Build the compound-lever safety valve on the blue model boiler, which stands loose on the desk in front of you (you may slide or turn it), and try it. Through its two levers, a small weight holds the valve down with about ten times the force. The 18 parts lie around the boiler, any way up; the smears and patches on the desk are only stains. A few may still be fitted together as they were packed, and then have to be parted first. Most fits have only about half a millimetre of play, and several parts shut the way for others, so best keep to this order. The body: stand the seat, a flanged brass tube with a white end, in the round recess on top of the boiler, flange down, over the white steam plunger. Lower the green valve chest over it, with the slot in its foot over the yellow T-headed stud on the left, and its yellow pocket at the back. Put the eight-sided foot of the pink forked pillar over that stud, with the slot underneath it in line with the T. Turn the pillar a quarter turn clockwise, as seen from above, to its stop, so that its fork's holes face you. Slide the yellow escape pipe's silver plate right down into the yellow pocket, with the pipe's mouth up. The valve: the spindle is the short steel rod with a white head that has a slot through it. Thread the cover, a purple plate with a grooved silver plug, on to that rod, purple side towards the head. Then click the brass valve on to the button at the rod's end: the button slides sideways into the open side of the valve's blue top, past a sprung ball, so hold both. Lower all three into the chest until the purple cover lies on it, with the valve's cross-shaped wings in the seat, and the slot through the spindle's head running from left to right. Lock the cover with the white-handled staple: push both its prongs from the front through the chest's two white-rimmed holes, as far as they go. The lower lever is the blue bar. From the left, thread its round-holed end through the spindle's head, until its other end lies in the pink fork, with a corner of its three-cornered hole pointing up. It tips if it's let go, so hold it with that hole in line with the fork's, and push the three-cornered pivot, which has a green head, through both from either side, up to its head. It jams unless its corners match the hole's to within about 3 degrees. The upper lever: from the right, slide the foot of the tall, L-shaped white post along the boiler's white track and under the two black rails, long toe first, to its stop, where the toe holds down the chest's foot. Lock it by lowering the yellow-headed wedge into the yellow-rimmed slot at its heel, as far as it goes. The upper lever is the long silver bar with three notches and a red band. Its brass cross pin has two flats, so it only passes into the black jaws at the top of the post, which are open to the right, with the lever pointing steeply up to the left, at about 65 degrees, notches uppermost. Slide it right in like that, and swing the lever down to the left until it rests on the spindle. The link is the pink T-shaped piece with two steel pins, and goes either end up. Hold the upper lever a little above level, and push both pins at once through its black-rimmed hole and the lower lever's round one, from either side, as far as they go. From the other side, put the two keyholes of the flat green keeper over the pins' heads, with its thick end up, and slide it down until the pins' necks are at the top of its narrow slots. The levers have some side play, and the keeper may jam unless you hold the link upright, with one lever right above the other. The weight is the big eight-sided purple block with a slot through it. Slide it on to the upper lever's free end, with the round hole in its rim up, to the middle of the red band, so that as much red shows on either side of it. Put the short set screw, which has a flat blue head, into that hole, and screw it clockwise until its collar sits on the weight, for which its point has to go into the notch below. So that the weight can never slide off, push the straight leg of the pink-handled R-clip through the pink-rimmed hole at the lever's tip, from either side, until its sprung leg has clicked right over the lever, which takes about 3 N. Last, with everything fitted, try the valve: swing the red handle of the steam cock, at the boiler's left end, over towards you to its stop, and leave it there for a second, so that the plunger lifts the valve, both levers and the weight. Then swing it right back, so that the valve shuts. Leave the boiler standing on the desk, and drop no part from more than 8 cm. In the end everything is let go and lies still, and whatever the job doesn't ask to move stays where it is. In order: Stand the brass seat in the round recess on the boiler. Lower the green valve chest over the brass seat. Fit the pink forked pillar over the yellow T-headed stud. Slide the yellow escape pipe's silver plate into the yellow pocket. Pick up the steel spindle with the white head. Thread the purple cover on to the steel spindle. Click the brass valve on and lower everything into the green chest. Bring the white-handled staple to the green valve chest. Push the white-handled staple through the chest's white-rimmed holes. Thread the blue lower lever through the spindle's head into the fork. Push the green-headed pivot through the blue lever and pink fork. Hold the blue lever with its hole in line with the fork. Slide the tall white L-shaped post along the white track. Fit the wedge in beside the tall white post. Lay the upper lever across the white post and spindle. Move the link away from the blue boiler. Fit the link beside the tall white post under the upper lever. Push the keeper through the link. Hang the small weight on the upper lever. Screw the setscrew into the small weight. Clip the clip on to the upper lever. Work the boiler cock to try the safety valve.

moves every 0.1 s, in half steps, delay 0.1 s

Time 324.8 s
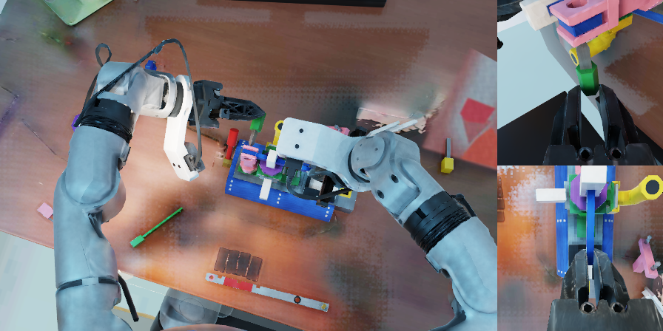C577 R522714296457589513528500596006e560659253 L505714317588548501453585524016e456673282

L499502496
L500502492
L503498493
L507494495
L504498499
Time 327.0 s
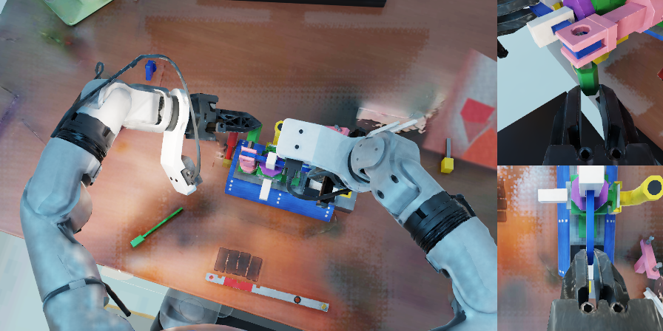C577 R522714296456589512527500596006e560659253 L504714313588548504453584525016e446675279

hold
hold
hold
L502500498500502502504
L502502500
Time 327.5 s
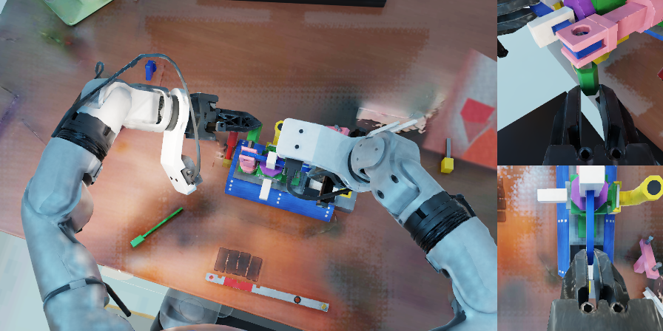C577 R522714296457589512527500596006e560659253 L504714313588548504453585525016e446675279

hold
hold
hold
hold
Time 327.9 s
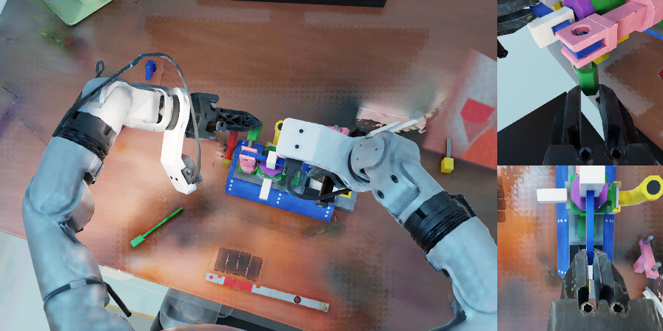C577 R522714296457589512527500596006e560659253 L504714314588548503453585525016e446675279

L500500498498500502500
L497500496496498501500
L499502496494500501500
L499504496494502501500
L499502496498506500500
L501502496502508500500
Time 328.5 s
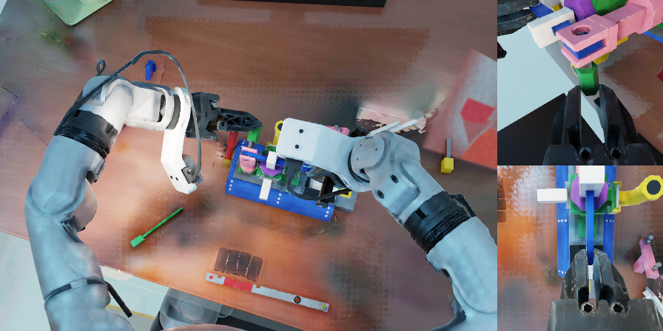C577 R522714296457589512527500596006e560659253 L504714313587549502452584524016e447675280

L501500494506504499500
L499498494506498499500
L499498496504494499500
L499498496500492500500
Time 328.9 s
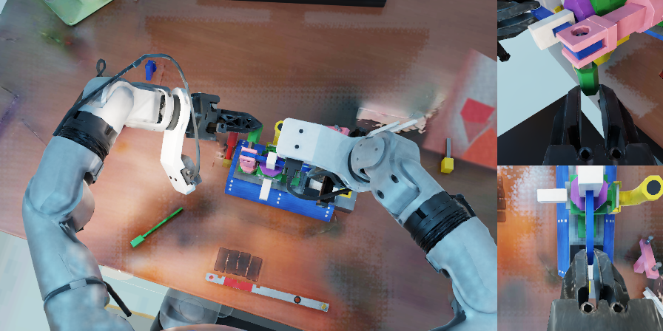C577 R522714296457589512527500596006e560659253 L504714313588548503453584527016e446675279

L497500496494494499500
L497502496490496500500
L497504496490502500500
L499504496492506502500
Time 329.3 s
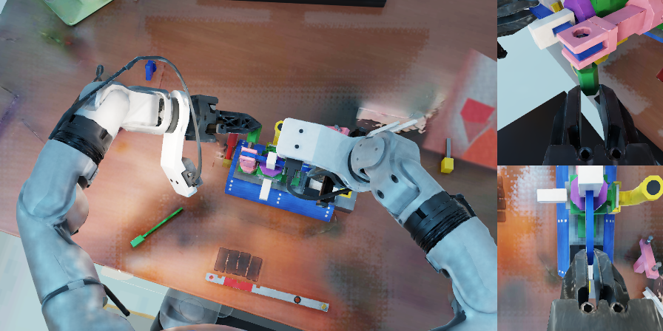C577 R522714296457589512527500596006e560659253 L504714313587549505452584525016e445675278

L502502498500508500500
L501500496504506499500
L499498494508502498500
L497498493510498498500
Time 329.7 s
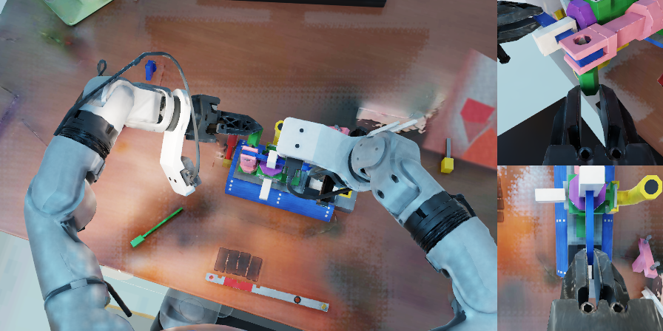C577 R523714297457589513528499596006e560659253 L504714312587549500453585525016e447675280

L497498494504494499500
L497500494498494500500
L497502496494496501500
L499502496
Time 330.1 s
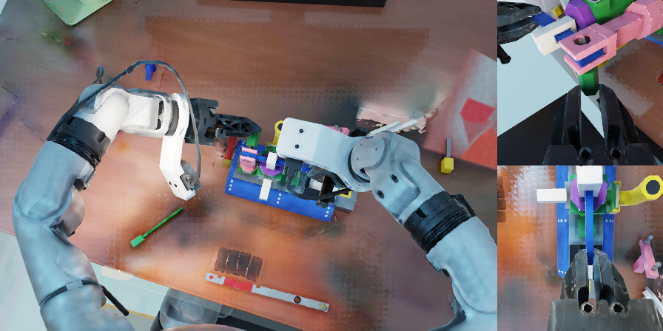C577 R522714296457589512527500596006e560659253 L504714312587549504452584527016e443675278

L499502496
L499500496
L499500494
L499500494
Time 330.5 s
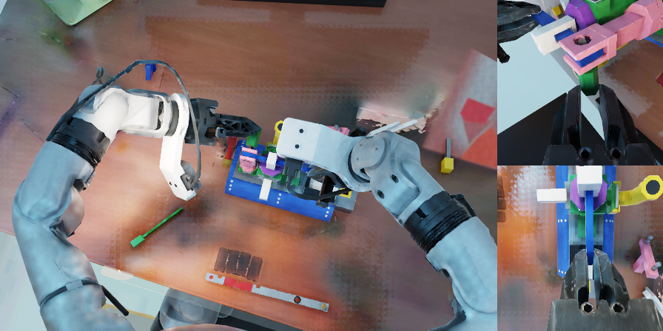C577 R522714296457589512527500596006e560659253 L504714312587549504452584526016e443675278

L500500500500500500500
hold
hold
hold
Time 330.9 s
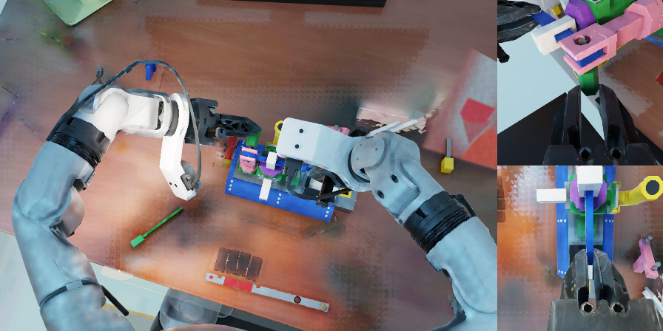C577 R522714296457589513527500596006e560659253 L504714312587549504452584526016e443675278

hold
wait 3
R500500500500500500521
R500500500500500500521
R498500498500498500512
